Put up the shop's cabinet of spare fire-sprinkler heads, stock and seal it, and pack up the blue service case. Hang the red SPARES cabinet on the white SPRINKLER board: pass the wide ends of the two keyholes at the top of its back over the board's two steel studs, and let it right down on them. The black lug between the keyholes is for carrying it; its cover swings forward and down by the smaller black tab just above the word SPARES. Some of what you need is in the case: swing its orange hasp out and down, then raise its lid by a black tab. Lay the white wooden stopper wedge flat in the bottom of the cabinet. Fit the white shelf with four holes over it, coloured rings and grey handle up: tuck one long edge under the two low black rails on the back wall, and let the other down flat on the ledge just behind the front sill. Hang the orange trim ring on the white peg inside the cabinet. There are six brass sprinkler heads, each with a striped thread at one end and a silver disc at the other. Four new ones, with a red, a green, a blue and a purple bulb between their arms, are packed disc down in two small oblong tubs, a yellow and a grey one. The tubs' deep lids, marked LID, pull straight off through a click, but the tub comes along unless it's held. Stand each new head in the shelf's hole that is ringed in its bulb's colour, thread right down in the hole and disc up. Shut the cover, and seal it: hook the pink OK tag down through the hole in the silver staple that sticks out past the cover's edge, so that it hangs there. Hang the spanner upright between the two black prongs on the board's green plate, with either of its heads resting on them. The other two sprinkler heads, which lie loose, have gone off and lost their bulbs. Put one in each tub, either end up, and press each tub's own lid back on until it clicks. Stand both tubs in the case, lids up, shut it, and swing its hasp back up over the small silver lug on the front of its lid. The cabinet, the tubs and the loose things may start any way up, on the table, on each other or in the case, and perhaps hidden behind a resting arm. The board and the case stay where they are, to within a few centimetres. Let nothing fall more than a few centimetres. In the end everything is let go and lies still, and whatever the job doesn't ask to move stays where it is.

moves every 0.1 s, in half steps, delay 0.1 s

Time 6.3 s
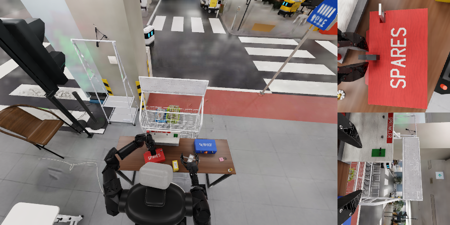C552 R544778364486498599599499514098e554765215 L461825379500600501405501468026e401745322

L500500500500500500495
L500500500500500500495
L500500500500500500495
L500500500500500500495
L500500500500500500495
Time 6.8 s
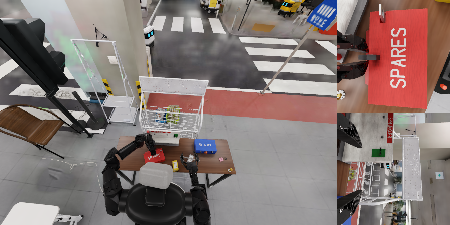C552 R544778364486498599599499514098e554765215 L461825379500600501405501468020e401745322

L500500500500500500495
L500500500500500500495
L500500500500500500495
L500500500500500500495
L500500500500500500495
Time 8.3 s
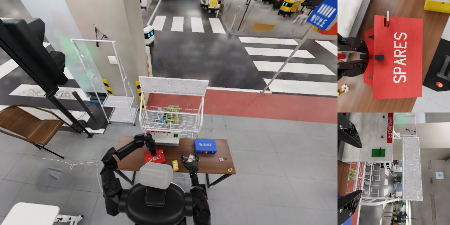C552 R544778364486498599599499514098e554765215 L462814374500600501405500468012e397743321

L507456476
L510460471
L512462469
L513464467e482474504
L513468463e481468506
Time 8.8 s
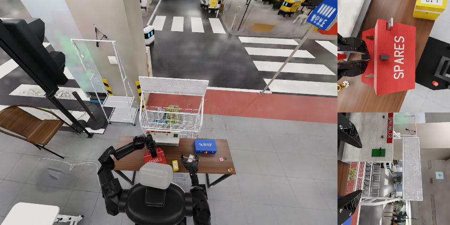C552 R544778364486498599599499514098e554765215 L465805367500600501405500468012e393740321

L511470465
L511474463
L507484476
L502494491e495486505
Le497486505
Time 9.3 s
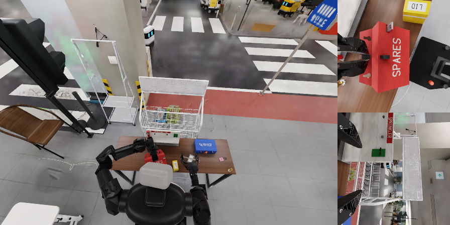C552 R544778364486498599599499514098e554765215 L468799359500600501405501469012e390736321

L496498501
L496498501
hold
hold
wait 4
L500500500500500500490
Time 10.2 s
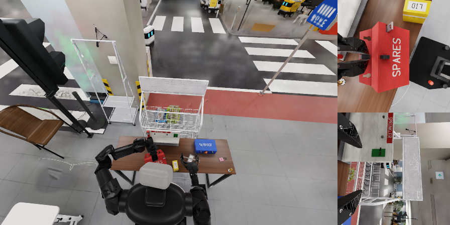C552 R544778364486498599599499514098e554765215 L467799359500600501405501468012e390735321

hold
hold
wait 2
L503492504511506504490
L506484507522510506490
L509478504526514507490
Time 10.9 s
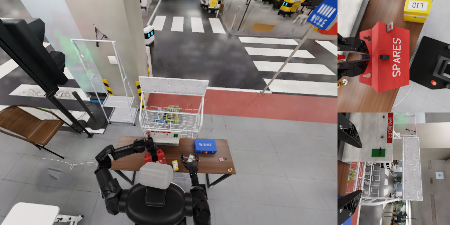C552 R544778364486498599599499514098e554765215 L468798360499600507404501471012e390734321

L509478502528514508490e496470511
L511480502530514508490e496468511
L509482504530516506490
L511488502528514506490
L511490502527514504490
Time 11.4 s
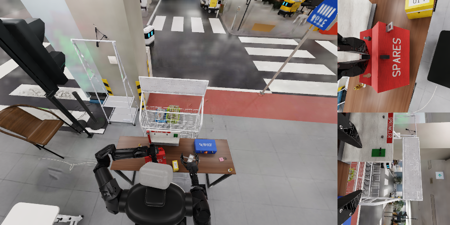C552 R544778364486498599599499514098e554765215 L470793362495594533402501482012e389730323

L512494498529514504490e498492502
L512498498529514504490e498492502
L510500498527516504490
L510500500529516502490
L510504498529514500490
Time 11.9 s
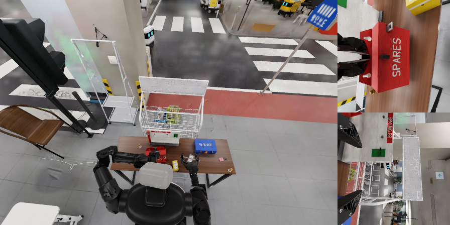C552 R544778364486498599599499514098e554765215 L472791364497582558400500495012e388730322

L509510494527514501490
L509512496525512501490
L508514498525512501490
L505516497514508499490
L499518496
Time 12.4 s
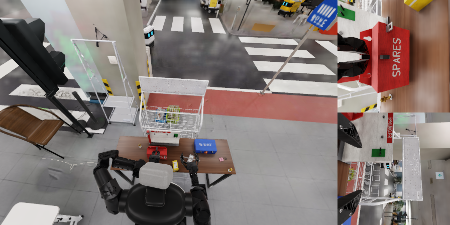C552 R544778364486498599599499514098e554765215 L475792364505566575400500506012e387735319

L500508500
hold
hold
hold
hold
hold
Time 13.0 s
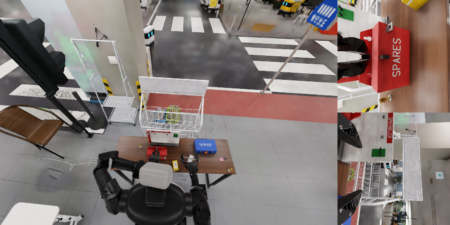C552 R544778364486498599599499514098e554765215 L474794364505565576400500506012e387736318

hold
L500502500502500502514
L500502500502500502513
L500502498500500500511
L500498500500500500505
hold
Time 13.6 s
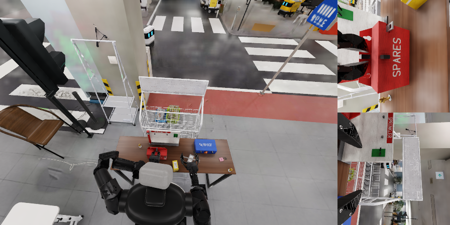C552 R544778364486498599599499514098e554765215 L474794364505565576400500506023e387736318

hold
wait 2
L500500510
L502502518
L501502524
L503502524
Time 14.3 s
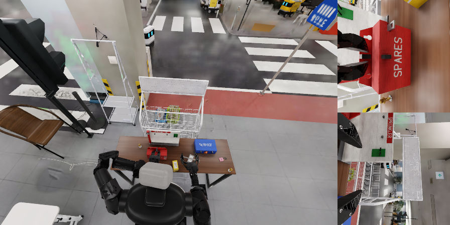C552 R544778364486498599599499514098e554765215 L474794366505565576400500506023e387736319

L501500516
L501500506
hold
hold
L502502500500500500477
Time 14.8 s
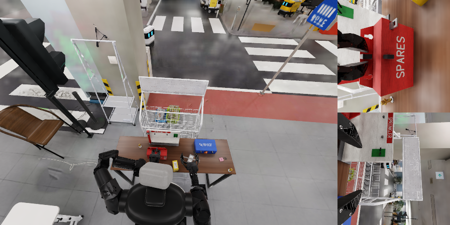C552 R544778364486498599599499514098e554765215 L475794368505564576400500506023e387735319

L502502500500500500477
L500500500500500500484
L500500500500500500489
L500500500500500500489
L500500500500500500489
L500476500
L500450500
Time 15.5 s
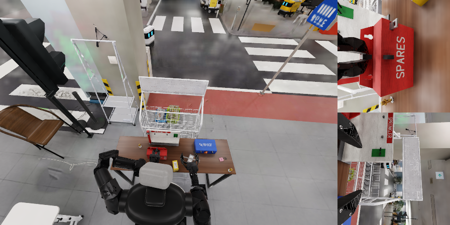C552 R544778364486498599599499514098e554765215 L475794368505565576400500506012e388735320

L504426511
L509422523
L516434546
L524446565
L529454578
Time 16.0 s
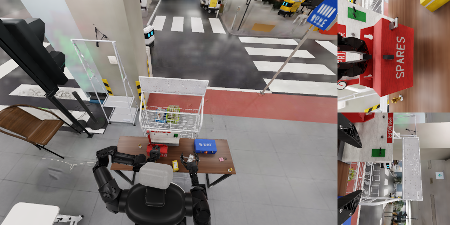C552 R544778364486498599599499514098e554765215 L477781373505566575400499507012e388728323

L529458580502500498490
L523464573
L520468565
L512480536
L505488515
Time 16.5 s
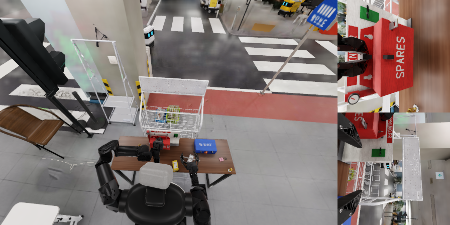C552 R544778364486498599599499514098e554765215 L483774389505566575400500507012e394722328

L501494504
L500494502
L502494502
L503494504
L500494502
L500496502
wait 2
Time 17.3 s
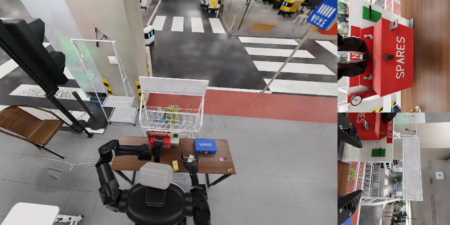C552 R544778364486498599599499514098e554765215 L483773390505565576400500507012e395721329

hold
L501498506
L502498512
L503498514500498502490
L502500512
L502502512
L502502508
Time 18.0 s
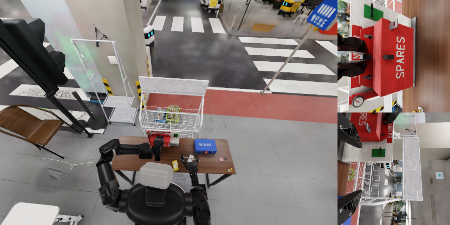C552 R544778364486498599599499514098e554765215 L483773392504565576400500506012e396721330

hold
hold
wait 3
L501502504
L501504506
L500504508
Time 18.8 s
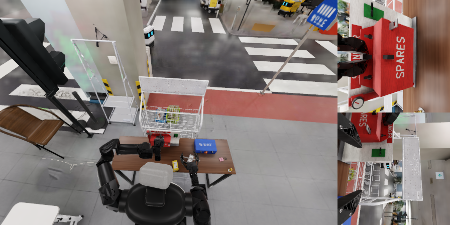C552 R544778364486498599599499514098e554765215 L484773393504565576400500506012e396721330

L500502508
L499502506
L501502504
L500502508
L501502512
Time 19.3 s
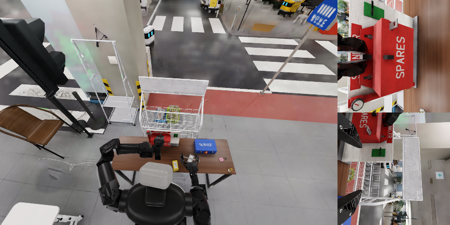C552 R544778364486498599599499514098e554765215 L484773395504565576400500506012e397721330

L500506510
L501512504
L498512500
L498516498
L498518498
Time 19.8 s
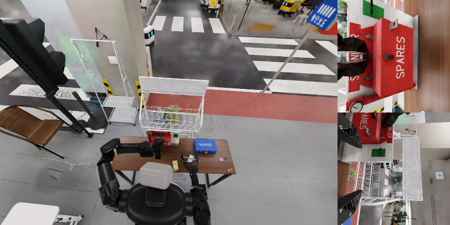C552 R544778364486498599599499514098e554765215 L484774397504565576400500506012e397721330

L498520498
L497518496
L497518496
L497518496
L497518496
L497518496
L497518496
L497518496
L497518496
L497518495
L497518495
L497518496
L497518496
L497518495
L497512496
L497508496
L495504497
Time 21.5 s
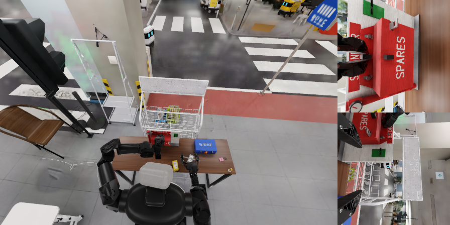C552 R544778364486498599599499514098e554765215 L484775397504564577400500506012e398721330

L496498499
hold
L496498501
L496506501
L496512501
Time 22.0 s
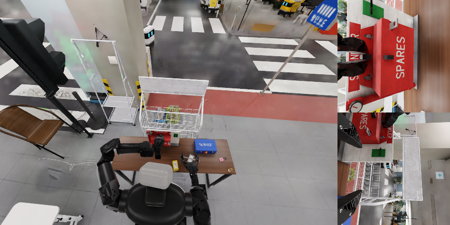C552 R544778364486498599599499514098e554765215 L484775397504565576400500506012e397721330

L496518501
L496522499
L497520496
L497520496
L497520496
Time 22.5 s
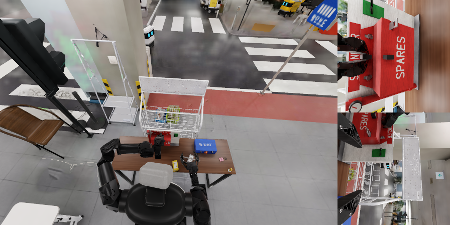C552 R544778364486498599599499514098e554765215 L484775398505564577400500506012e397721330

L497520495
L497520495
L497520495
L497520495
L497520495
L497520495
L497520495
L497520495
L497520495
L497520495
L495512497
L493506497
L493508497
L492510500
L492510502
L492508502
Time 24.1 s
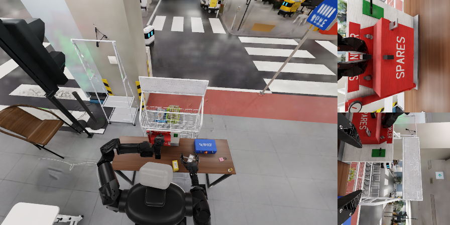C552 R544778364486498599599499514098e554765215 L484775397505565576400500506012e397721330

L496510501
L498516500
L496514501
L498508500
L498504500
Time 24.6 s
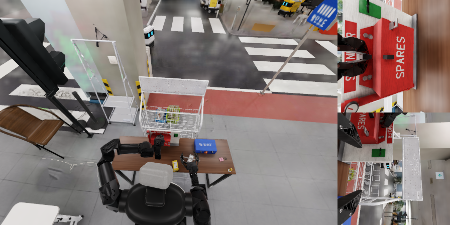C552 R544778364486498599599499514098e554765215 L484777397504565576400500506012e397722330

L498504500
L498504500
L498504500
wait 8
R504506511490494492460 L498502500500500500515
R510512520480490484460 L498502500500500500515
R520508535474484473460e602492540 L498502500500500500513
